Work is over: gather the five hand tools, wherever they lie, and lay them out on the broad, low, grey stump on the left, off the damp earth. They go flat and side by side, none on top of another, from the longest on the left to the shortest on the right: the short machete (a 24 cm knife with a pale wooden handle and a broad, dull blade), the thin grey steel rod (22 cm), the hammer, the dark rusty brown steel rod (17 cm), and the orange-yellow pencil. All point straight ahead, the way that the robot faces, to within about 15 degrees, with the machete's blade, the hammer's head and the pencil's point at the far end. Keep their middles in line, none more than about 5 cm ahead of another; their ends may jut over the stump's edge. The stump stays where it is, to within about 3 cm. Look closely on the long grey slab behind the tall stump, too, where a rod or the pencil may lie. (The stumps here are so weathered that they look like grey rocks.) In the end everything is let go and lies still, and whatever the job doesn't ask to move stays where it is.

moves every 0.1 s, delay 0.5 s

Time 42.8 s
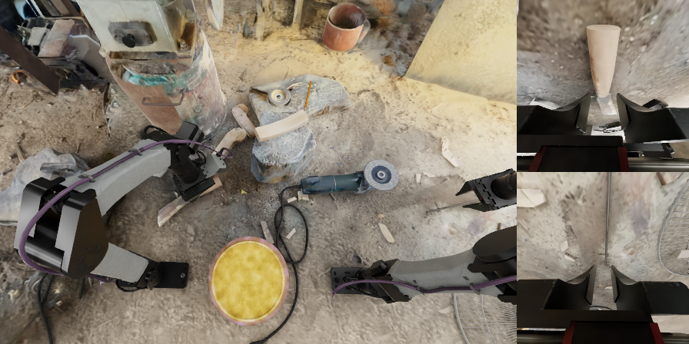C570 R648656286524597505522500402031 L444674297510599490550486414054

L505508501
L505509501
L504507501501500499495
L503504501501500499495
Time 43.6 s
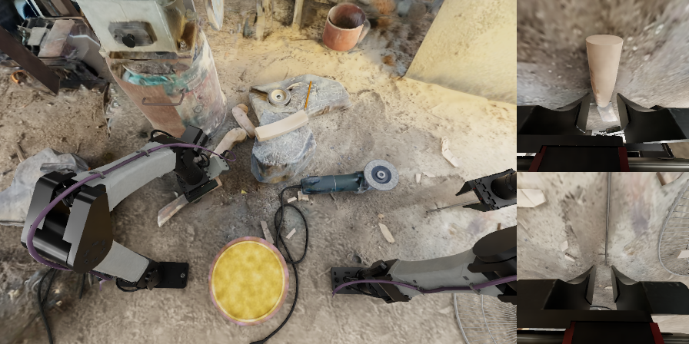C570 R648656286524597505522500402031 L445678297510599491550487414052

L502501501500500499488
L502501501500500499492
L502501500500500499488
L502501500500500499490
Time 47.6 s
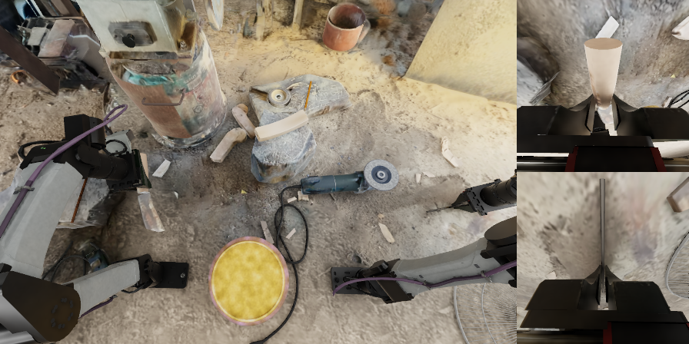C570 R658674286524597504520499402006 L412652297505597524596489525031

R498505501 L463467503507470504490
R498505501 L462469503506470504490
R498505501 L462472501505470504490
R498505501 L461473500505470504490
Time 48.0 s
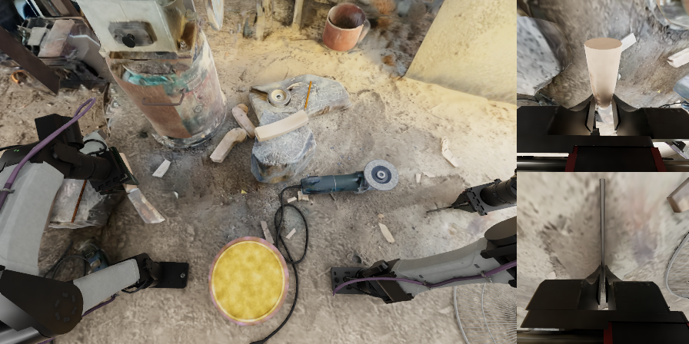C570 R658674286524597504520499402006 L404649297500596526585486551031

R498505501 L461473500505470504490
R498505501 L461473500505470504490
R498505501 L460473500504470504490
R498505501 L459474499504470504490
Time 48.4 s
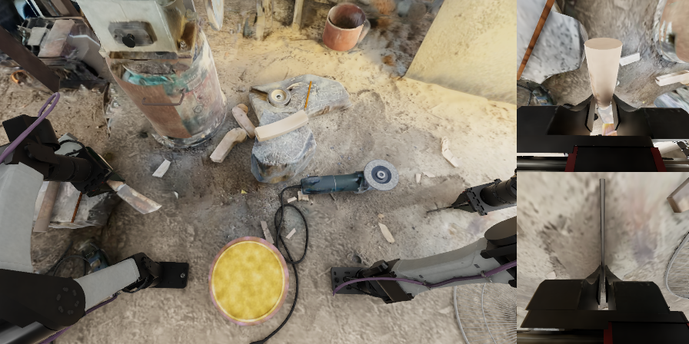C570 R658674286524597504520499402006 L396645297494596527567483573031

R498505501 L458474497504470504490
R498505501 L458474497504470504490
R498505501 L458474496504470504490
R498505501 L458474496503470505490
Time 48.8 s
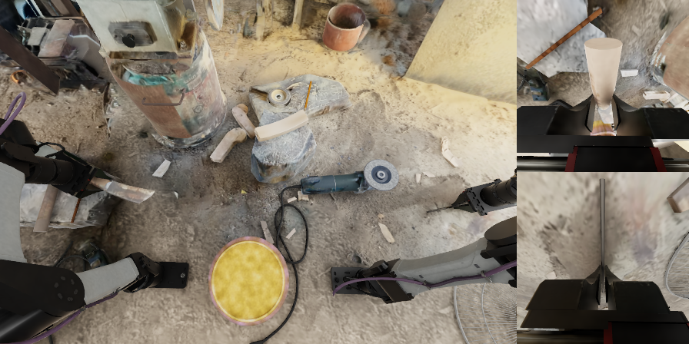C570 R658674286524597504520499402006 L387643297490596525543481588031

R498505501 L458475494503470505490
R498505501 L457475493503470505490
R498505501 L456475492503469505490
R498505501 L455476492503469505490
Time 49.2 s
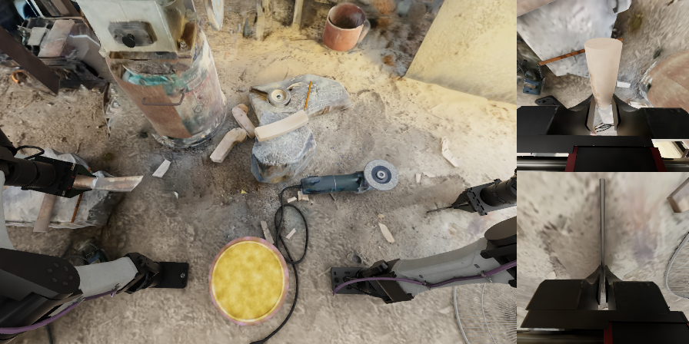C570 R658674286524597504520499402006 L378642296487596523516479597031

R498504501 L455476492503469505490
R498505501 L455477490502469505490
R498505501 L454477489502469505490
R498505501 L454477488502469505490
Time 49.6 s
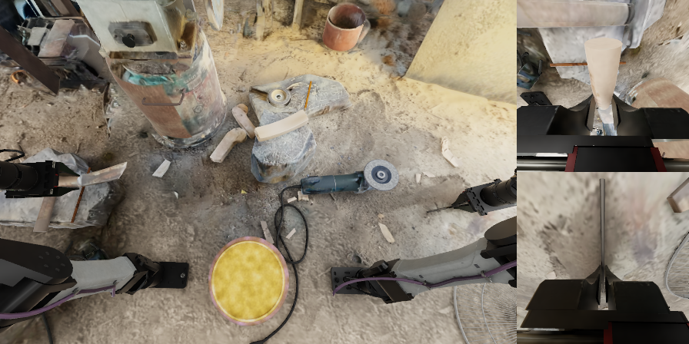C570 R658674286524597504520499402006 L368641295484597519488479597031

R498505501 L453478487502469505490
R498505501 L453478486502469505490
R498505501 L452480486502469505490
R498505501 L451480485501469506490
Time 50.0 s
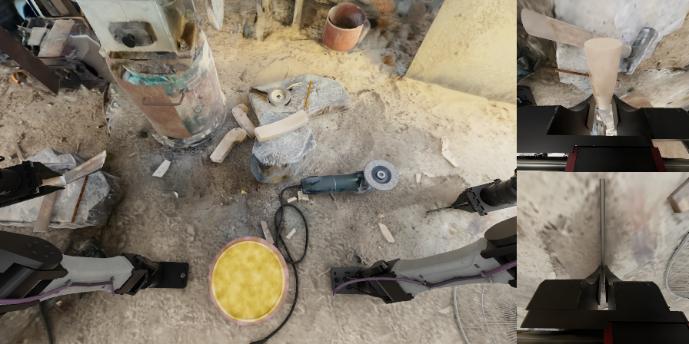C570 R658674286524597504520499402006 L358641294482597515460479589031

R498505501 L450482485501469506490
R498505501 L449483484501469506490
R498505501 L448486483500469505490
R498505501 L447488482500470505490
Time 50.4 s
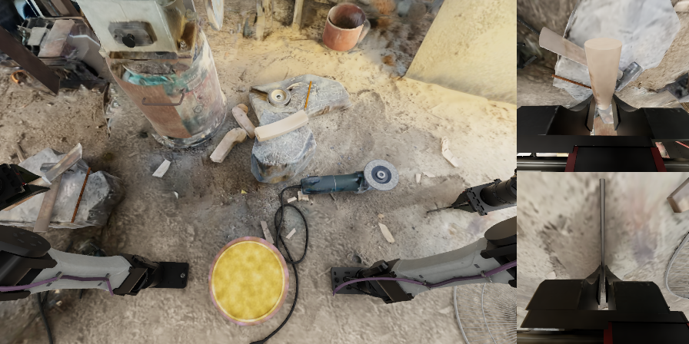C570 R658674286524597504520499402006 L346642293481598512436479574031

R498505501 L448492483499471505490
R498505501 L450495483499472505490
R498505501 L456497485498476504490
R498505501 L461498486498480504490
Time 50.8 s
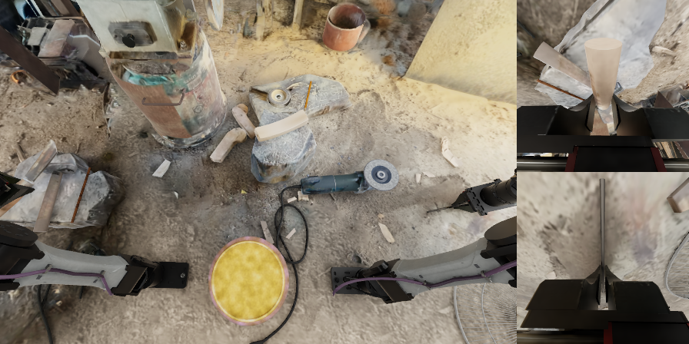C570 R658674286524597504520499402006 L333644291481598508417479552031

R498505501 L472491486497486505490
R498505501 L478488486497490505490
R498505501 L481486487496491506490
R498505501 L480487488497493506490
